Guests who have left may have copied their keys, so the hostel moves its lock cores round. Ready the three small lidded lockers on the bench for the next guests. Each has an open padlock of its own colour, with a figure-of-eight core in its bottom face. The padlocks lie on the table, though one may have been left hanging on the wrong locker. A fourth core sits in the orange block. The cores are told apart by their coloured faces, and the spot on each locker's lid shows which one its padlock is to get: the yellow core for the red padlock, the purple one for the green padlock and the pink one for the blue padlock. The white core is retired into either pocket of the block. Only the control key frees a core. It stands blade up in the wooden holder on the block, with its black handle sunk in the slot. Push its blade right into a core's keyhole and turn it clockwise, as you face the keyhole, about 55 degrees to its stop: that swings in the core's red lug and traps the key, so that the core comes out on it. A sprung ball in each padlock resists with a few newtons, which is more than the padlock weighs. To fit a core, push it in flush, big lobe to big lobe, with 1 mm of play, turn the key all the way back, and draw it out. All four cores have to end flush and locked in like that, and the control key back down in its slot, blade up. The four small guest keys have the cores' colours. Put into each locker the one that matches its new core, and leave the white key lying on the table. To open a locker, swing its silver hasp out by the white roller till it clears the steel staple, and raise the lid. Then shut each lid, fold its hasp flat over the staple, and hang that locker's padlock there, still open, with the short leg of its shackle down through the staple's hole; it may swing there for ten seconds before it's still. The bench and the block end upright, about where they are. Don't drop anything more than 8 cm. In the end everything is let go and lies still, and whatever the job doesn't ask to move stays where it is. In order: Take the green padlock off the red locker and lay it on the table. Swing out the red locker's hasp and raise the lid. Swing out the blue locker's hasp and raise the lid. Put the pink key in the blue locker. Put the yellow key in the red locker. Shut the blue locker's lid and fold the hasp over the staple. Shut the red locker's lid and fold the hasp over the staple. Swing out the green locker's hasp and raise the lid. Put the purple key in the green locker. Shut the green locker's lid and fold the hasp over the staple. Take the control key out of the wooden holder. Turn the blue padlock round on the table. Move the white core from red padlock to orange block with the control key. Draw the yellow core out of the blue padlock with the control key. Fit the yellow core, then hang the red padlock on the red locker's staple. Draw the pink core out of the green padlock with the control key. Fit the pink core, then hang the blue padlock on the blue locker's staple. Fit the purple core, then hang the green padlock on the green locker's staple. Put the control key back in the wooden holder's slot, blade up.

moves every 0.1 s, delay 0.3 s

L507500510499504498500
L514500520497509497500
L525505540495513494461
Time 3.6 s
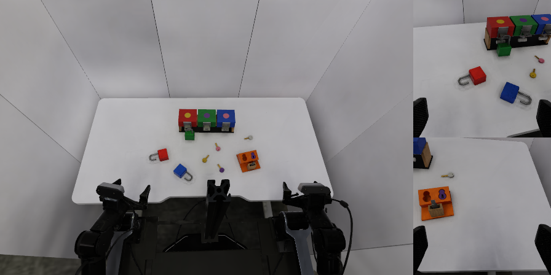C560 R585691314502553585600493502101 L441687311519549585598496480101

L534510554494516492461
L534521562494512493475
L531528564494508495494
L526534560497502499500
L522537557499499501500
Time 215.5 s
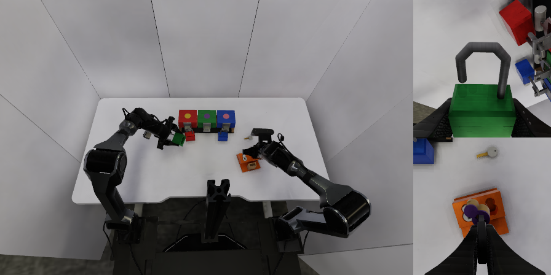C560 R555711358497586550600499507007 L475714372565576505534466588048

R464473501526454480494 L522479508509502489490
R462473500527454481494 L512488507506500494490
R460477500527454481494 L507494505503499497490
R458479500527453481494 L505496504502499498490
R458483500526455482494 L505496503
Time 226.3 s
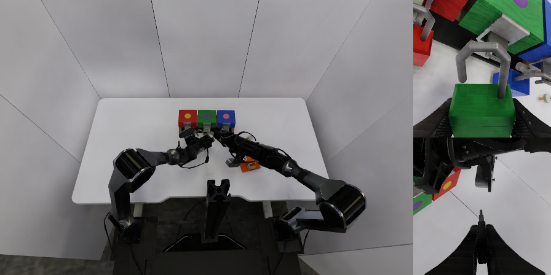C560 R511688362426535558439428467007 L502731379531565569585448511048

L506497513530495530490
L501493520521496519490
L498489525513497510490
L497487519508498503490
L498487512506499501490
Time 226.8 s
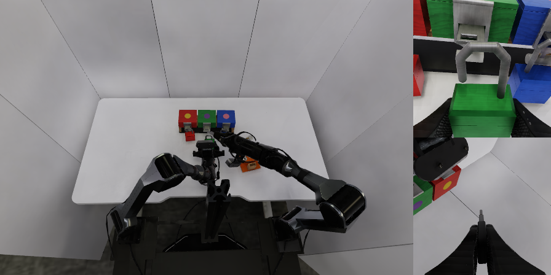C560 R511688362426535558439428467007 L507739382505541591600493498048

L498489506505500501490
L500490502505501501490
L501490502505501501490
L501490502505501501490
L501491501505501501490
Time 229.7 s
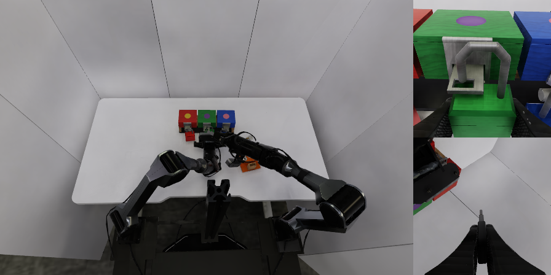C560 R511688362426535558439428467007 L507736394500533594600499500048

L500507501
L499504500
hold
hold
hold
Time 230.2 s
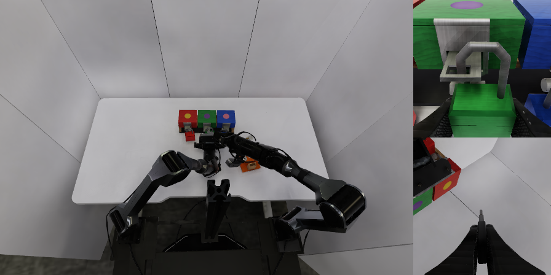C560 R511688362426535558439428467007 L507740395501534594600500499048

hold
hold
hold
hold
hold
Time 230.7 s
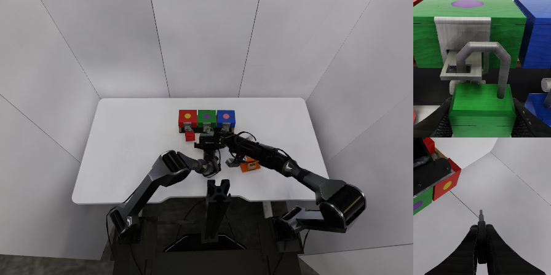C560 R511688362426535558439428467007 L507740395501534594600500499048

R502502501495505500494 L498503500
R504505503490511500494 L498507500
R508506506484518501494 L498511501
R510502508482523503494 L497514501
R514495510481528507494 L498510500
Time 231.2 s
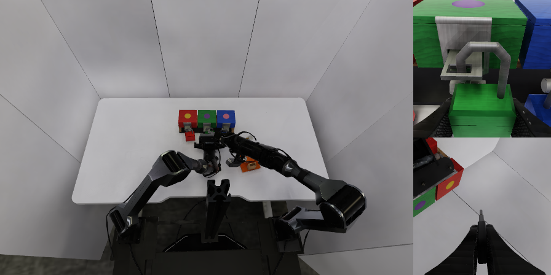C560 R512689362429538559438428471007 L507740395501533594600499500048

R517491511482530510494 L499504500
R519487511480535517494
R520485512479538522494
R517489510475537526494 L499501500499500501514
R514494506472535529494 L499501500499500501512
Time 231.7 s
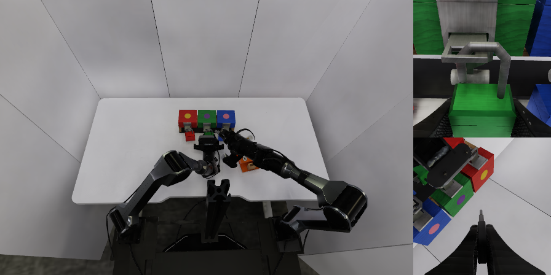C560 R517691365447551568436423508007 L506743395501533594600499500048

R506501501468532532494 L500501500499500501510
R501506499467530534494 L500503499
R497508500467528535494 L500504499
R495508501468528535494 L499504499
R494506503469528536494 L499503499
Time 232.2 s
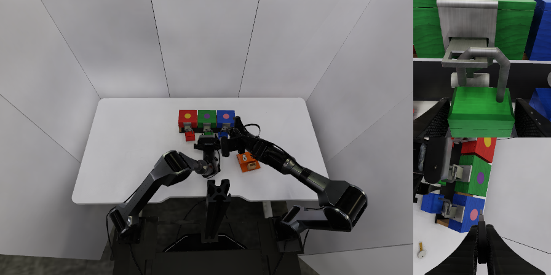C560 R524687368465561571481421559007 L506743395500532595600498500059

R494505504470528536494 L500503499
R495504506470529536494 L500503499
R495504507470529536494 L499503499
R496503507469529536494 L499502499
R497502507470529535494
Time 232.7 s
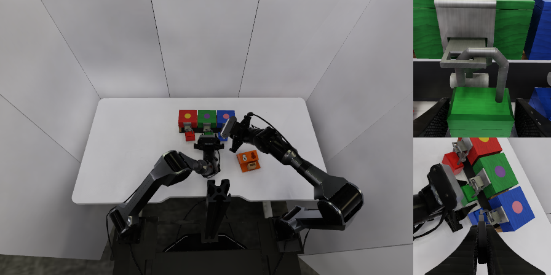C560 R525691368459573555547465581007 L506743395501533594600499499059

R497501507469529535494 L500498489
R497501508469529535494 L501494479
R498501507468529534494 L501491472497500497500
R499501506467529534494 L501487470495500493500
R500501505466528534494 L499482480485500482500
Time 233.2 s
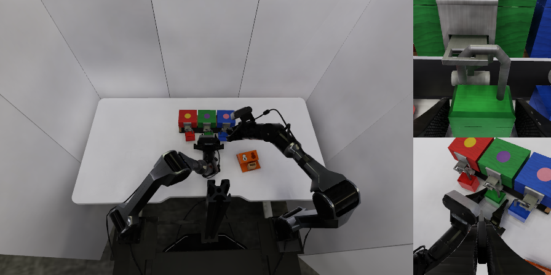C560 R525692370445571544580528553007 L506743394500534594600499500059

R501502504465527534494 L499480488476500473500
R501500504465525534494 L501473492469503465466
R502499504465525534494 L501468493468505462466
R502496505465524535494 L501468491471506465480
R503494505465523536494 L502470489474507468500
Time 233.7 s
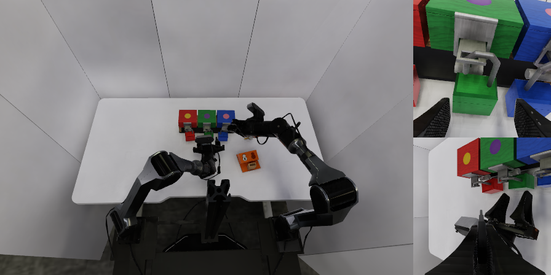C560 R526691372432561541565575495007 L507735385510549587598478501053

R504492506466521536494 L502475488477507474500
R505491507468520535494 L503479487479507477500
R504492507475515528494 L503480488481507479500
R503494506481511522494 L503479489481506478500
R501497503489505513494 L505472489476505473500
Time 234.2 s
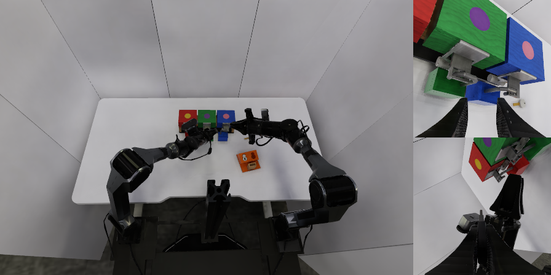C560 R529688375422546542515580441007 L507720384543564564577437511026

R499500501494502507494 L507465490472506469500
R498502500497500503494 L509458491466506465500
R497503500498499502494 L510455491463506464500
R498503500 L510453491461507464500
R498503500 L508454492460509465500
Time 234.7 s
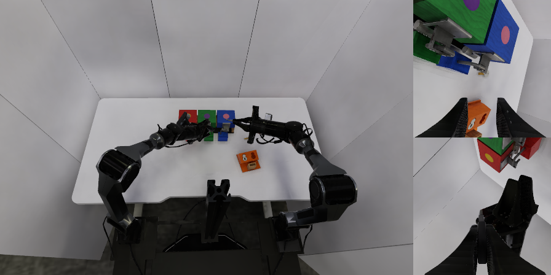C560 R530685377419537545489567426007 L507709381569559541551419530026

R498502500 L508458493464510469500
L508461494469510473500
L516478495480507483500
L523492495489505491500
L519500496495503496500
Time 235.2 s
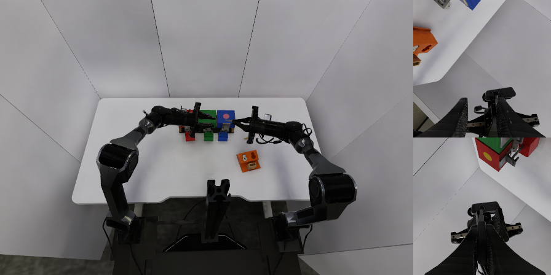C560 R530686377418536544489565425007 L510691380593534514518425564026

L513502496497502498500
L507501499
L504501500
L504501500
L504502500
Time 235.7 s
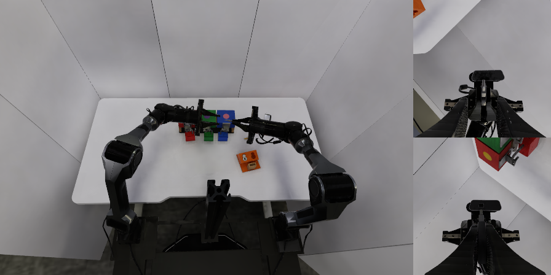C560 R530686377418536544489565425007 L515686379597522504512434574026

L504502500
L502501500
hold
hold
hold
L510501500
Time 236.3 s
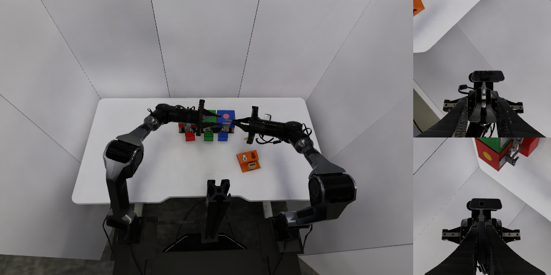C560 R530686377418536544489565425007 L516686379598521503512435575026

L521503500
L527505500
L529506501
L518504502
L508502503
L501501503
L499500503
